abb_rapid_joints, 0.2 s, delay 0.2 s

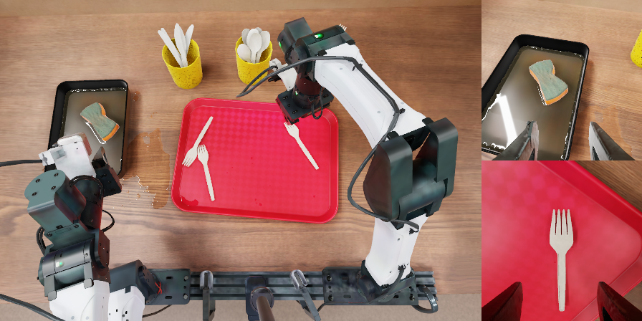R joints 22 121 103 -74 0 -7, 374 -105 103, -2 -2 -100, 45 -89 1, 51. L joints 18 34 26 -21 2 2, 256 323 185, 84 22 -50, 25 -97 0, 37. Camera 55 30 790, 29 0 -96, -2 -100 -1
T_ROB_R: MoveAbsJ [21.8,121.0,103.1,-73.7,0.3,-6.6], vmax, fine, tool0;
T_ROB_R: g_MoveTo 50.8;
T_ROB_L: MoveAbsJ [17.8,34.4,25.9,-20.6,2.4,2.0], vmax, fine, tool0;
T_ROB_L: g_MoveTo 36.6;

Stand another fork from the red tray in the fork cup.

T_ROB_R: MoveAbsJ [21.8,121.0,103.1,-73.7,0.2,-6.6], vmax, fine, tool0;
T_ROB_L: MoveAbsJ [18.7,35.6,23.8,-20.5,3.4,2.6], vmax, fine, tool0;
T_ROB_L: g_MoveTo 35.9;
